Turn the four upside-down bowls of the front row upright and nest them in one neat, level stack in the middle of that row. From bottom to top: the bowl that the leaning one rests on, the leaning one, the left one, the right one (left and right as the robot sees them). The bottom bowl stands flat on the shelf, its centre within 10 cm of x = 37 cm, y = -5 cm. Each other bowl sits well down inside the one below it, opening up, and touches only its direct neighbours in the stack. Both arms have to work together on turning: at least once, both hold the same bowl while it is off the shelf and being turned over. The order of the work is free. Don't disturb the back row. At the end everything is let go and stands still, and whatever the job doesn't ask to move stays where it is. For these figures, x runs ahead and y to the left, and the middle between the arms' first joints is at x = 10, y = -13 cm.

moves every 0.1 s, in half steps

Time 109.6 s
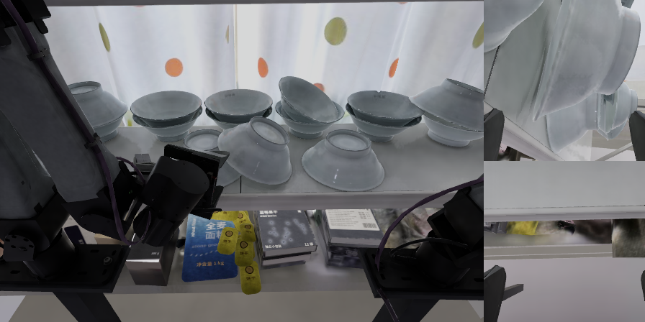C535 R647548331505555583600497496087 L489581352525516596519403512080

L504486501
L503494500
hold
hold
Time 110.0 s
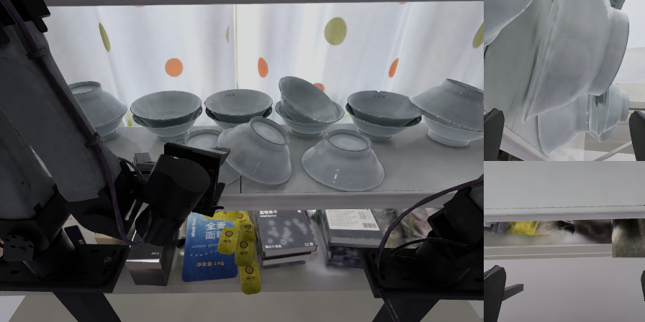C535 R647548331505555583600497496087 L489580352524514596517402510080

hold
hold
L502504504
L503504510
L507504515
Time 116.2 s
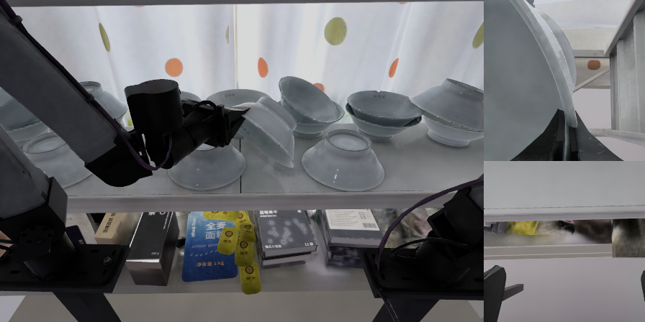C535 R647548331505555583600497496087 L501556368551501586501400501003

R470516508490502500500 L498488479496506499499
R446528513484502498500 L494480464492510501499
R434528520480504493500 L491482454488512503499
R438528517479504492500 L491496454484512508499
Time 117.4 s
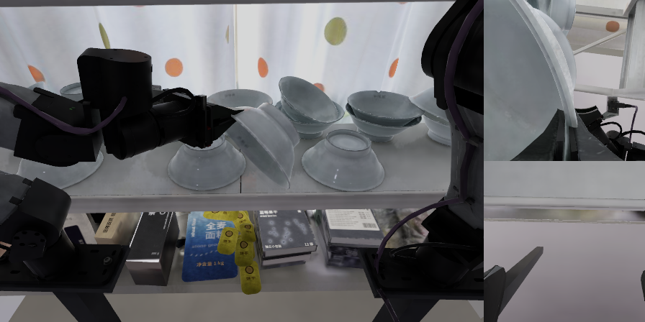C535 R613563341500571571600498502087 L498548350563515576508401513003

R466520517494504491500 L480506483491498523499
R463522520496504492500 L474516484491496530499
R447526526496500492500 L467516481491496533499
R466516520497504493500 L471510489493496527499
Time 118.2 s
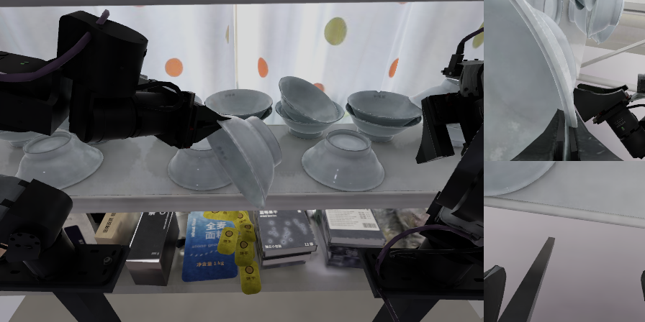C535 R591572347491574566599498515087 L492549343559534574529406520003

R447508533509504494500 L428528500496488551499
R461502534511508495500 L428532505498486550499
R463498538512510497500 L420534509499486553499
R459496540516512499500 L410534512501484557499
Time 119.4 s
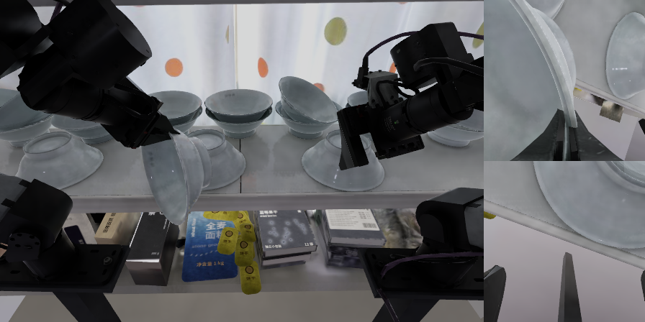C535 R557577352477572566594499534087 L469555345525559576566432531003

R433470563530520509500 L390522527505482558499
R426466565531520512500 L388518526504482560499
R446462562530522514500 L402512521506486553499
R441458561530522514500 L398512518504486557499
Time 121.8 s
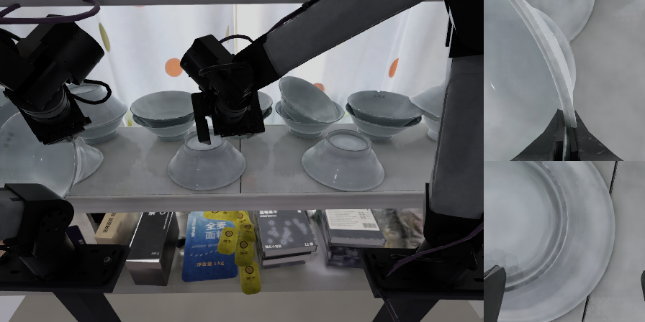C535 R491579379486564575598497520087 L414563358452553570579491561003

R440488546506512502500 L417510482473500547499
R432486550508510503500 L415512481473498545499
R443490545508510503500 L414516480469500544499
R456494537506508502500 L413518484466506544499
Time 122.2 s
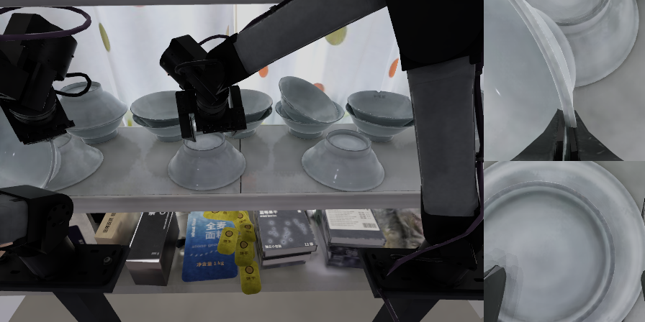C535 R481580385487565575598497519087 L402563357440548564575504566003

R472490529506508502500 L408516484464512543499
R484490523506508502500 L412512486463520542499
R494488515506508502500 L443508494467524533499
R494488515508506503500 L460504501469536527499
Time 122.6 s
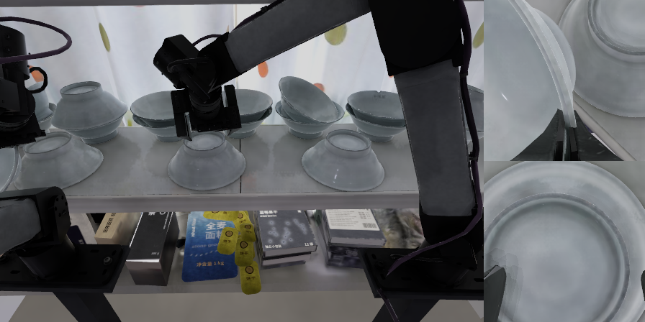C535 R479580386488566574598497518087 L389564355432544559571521567003

R493488517508506503500 L469504505469546522499
R493488517508506503500 L473502500476552517499
R493488517508506503500 L488502503477560515499
R497490515508506503500 L516500516481572509499
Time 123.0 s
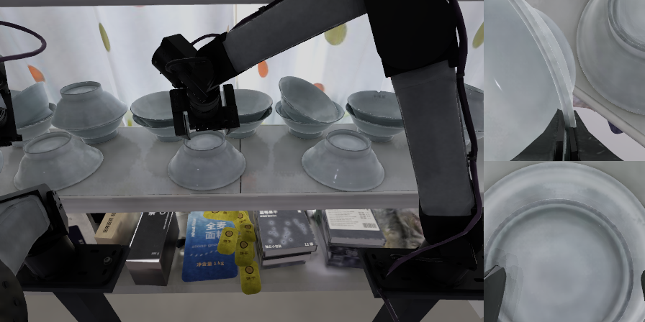C535 R479580387488565575598497518087 L382564352438546563578530555003

R499490512506504502500 L534496524488578503499
R499492509506504502500 L546488528494580501499
R497494508 L553484526497576498499
R497496505 L554482524498568499499
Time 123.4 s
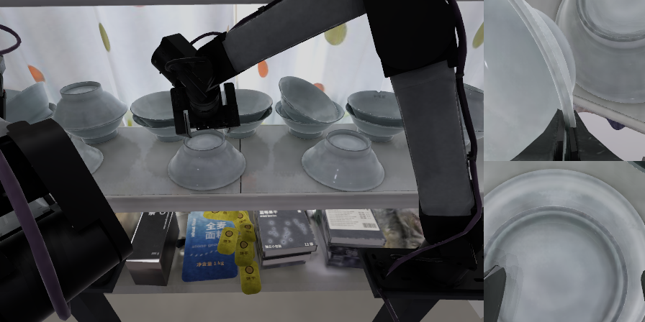C535 R479579388490564577599497515087 L383563354456548576589530534003

R495496504 L555484522500560497499
R494498501 L553486518501554496499
R496498499 L548488515502548494499
L545488510502544494499
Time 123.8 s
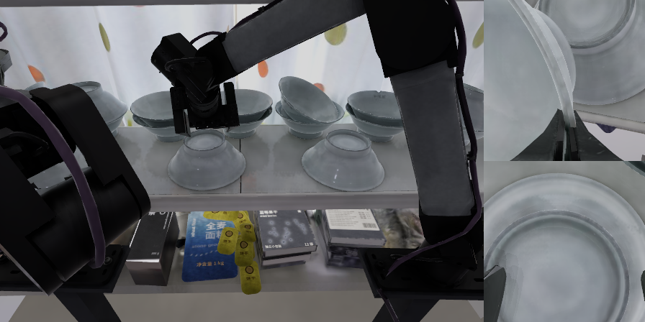C535 R479579388490563577599497515087 L387562356471548583595528516003

L543488509503540495499
L539488508502532497499
L533490506502524497499
L528492505502520497499
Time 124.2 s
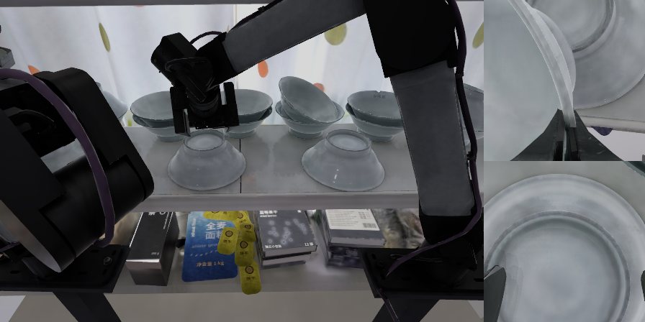C535 R479579388490563577599498515087 L389561356479547586596528508003

L525492503501516496499
L523494502501514496499
L520496502501512496499
L516500502501510496499
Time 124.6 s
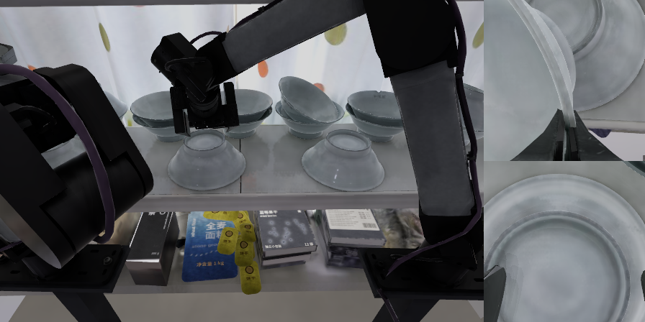C535 R479579388490563577599498515087 L391560357483547587596528504003

L512502501501506496499
L506502499
hold
hold
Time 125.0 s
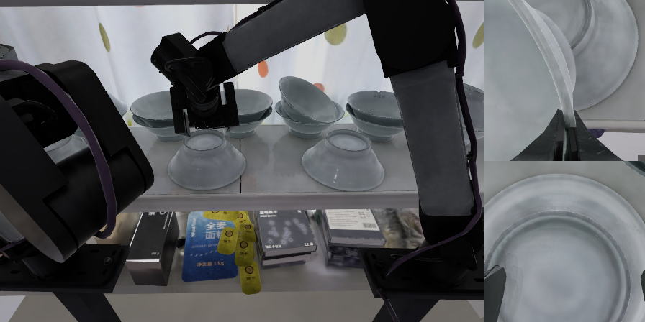C535 R479579388490563577599498515087 L392560357486547587597526501003

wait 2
R493506507
R484510516
R480516525
R479520529
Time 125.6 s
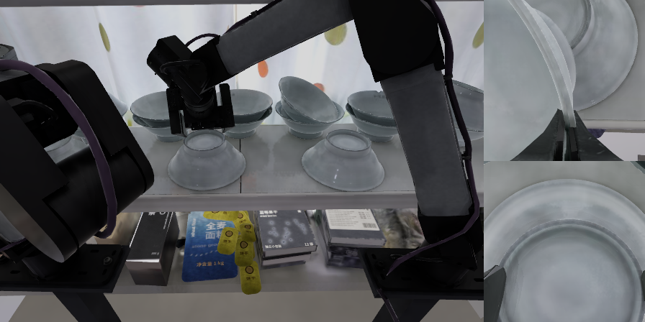C535 R475580390489562577599498515087 L392560357486547587597526501003

R490522532
R494524533
R500528532
R503534534
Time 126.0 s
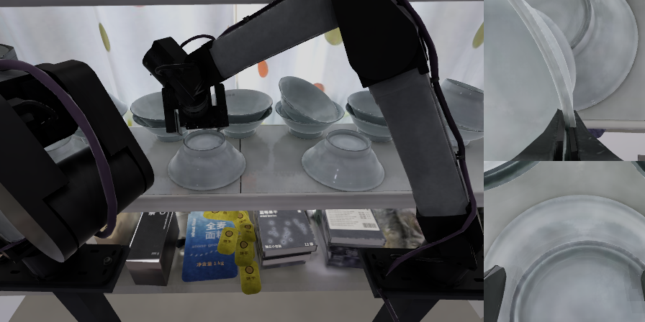C535 R472580393489560579599499515087 L392560357486547587597526502003

R509538519493498495500
R513542502492496494500
R517544487490496493500
R518548478489496495500
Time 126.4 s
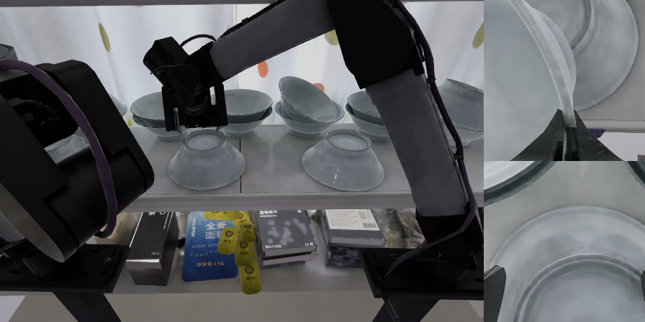C535 R472580395488559580599500514087 L392560357486547587597526502003

R522550459487496493500
R527552441484496491500
R533554420478496489500
R535554400475496487500
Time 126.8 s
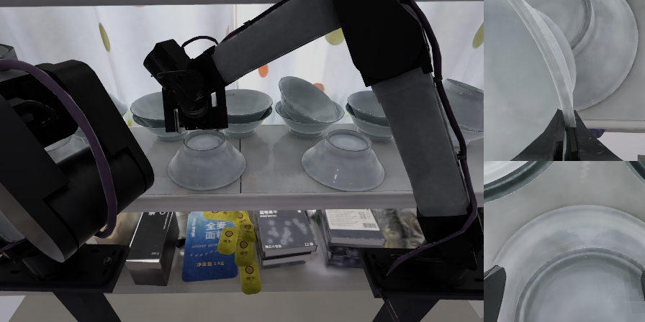C535 R472580392488556582599502513087 L392560357486547587597526502003

R536554391472494487500
R541554391470496486500
R543554405470496483500
R544554418470496483500
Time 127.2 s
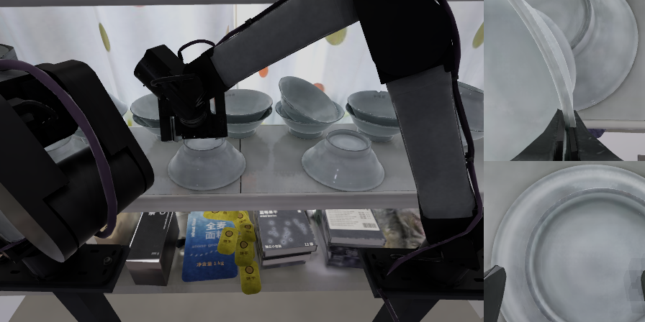C535 R472580382487557581599503514087 L392560357486547587597526502003

R542554434473496483500
R542554444474496484500
R542554451474494484500
R541554453474494484500
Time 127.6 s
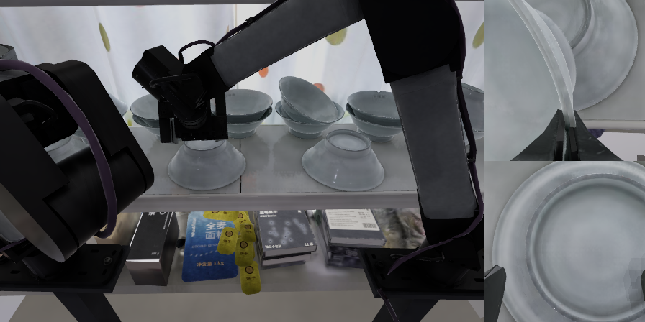C535 R472580380487558580599504513087 L392560357486547587597526502003

R540542457476494483500
R538532464476494483500
R535518468476494483500
R532502476477494484500
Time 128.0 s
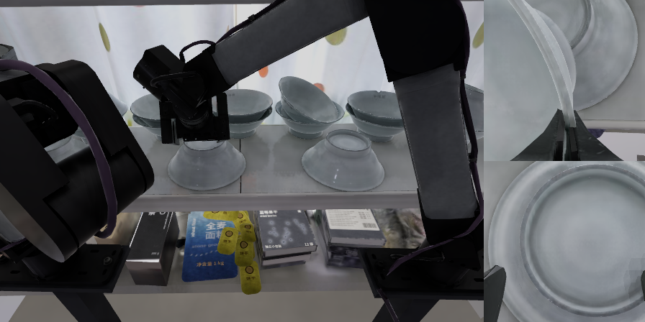C535 R474580379488561579599503513087 L392560357486547587597526502003

R528492481479494485500
R524482490484494488500
R516480494489496492500
R509474501494498498500
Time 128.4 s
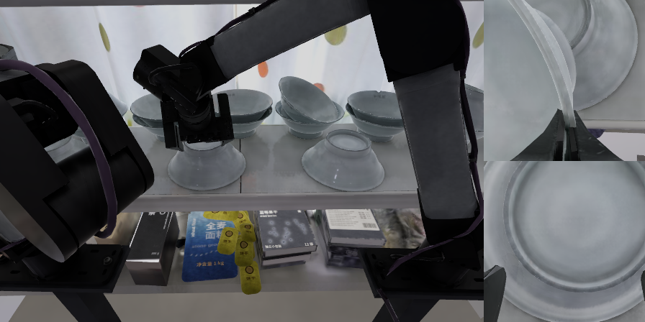C535 R476581376490567573599497516087 L392560357486547587597526502003

R505474506
R505478506
R504478508
R503476510
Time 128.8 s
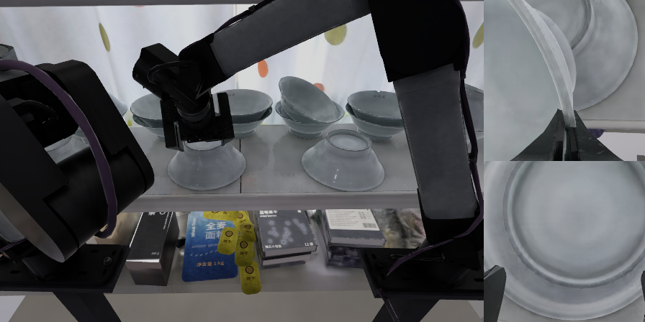C535 R476581375491568572599496516087 L392560357486547587597526502003

R503478510
R503480510
R502484504
R500486500
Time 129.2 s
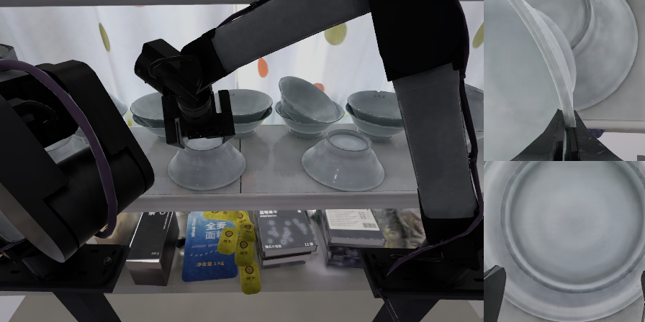C535 R477580376491569572599497515087 L392560357486547587597526502003

R498488499
R500488500
R500492500
hold
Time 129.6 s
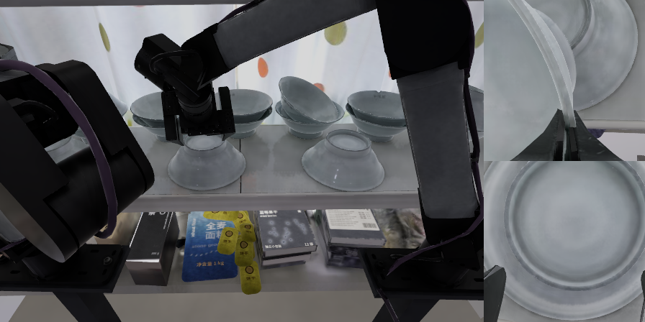C535 R477578376490568572599498516087 L392560357486547587597526502003

hold
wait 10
R498502516503502500500
R498502533507504500500
R495500558512508501500
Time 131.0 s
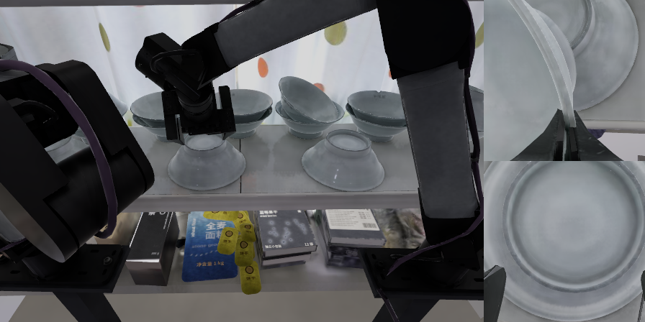C535 R477577378490568573599498516087 L392560357486547587597526502003

R492500580515510503500
R488516585513510502500
R489538581511508498500
R491552565506506495500
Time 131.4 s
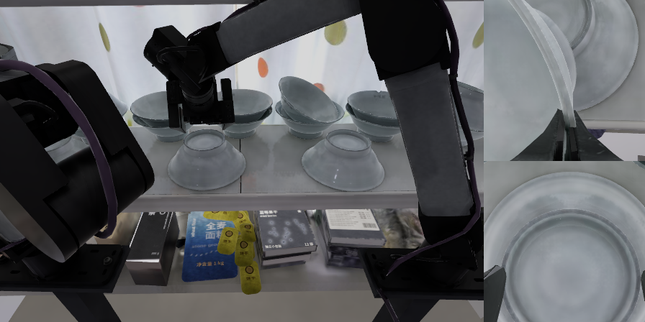C535 R477577388491565576599500512087 L392560357486547587597526502003

R490552555506504495500
R488544548507502497500
R486538547506502499500
R490538527
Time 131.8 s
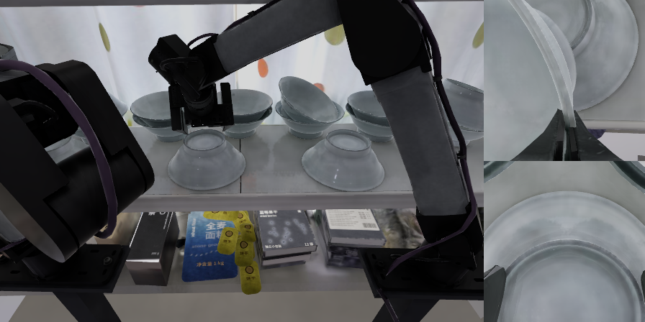C535 R476581393492563577599499511087 L392560357486547587597526502003

R493540513
R495538494
R497540483500500497500
R503544465498500496500
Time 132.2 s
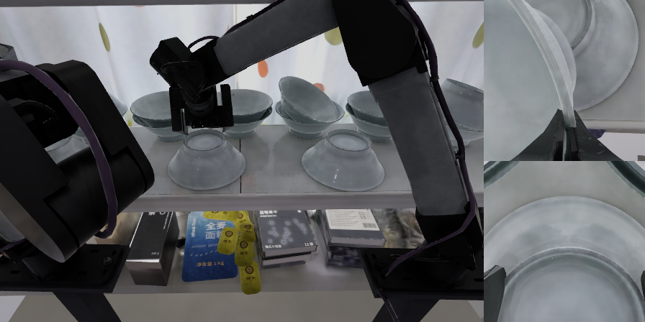C535 R476582394492563577599500511087 L392560357486547587597526502003

R507540449496498495500
R510532428493496493500
R512532410489494492500
R513534406487494491500
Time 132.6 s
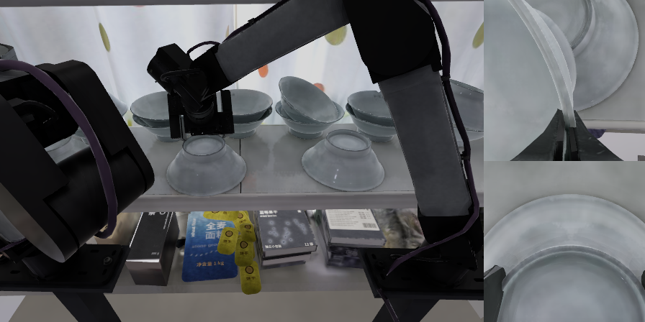C535 R476583387490563577599501513088 L392560357486547587597526502003

R517534407486494492500
R520534421487496491500
R520532434487498491500
R518532451489500492500
